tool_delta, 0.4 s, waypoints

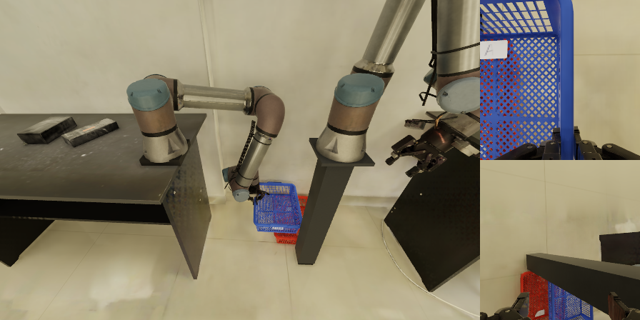R 512 422 497, -48 88 5, -87 -48 12, 87. L 63 912 795, 9 100 -1, -99 9 9, 15. Camera 1115, -2 59 81, 100 3 0

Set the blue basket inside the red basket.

R614507577482505516500 L495378521500501501485
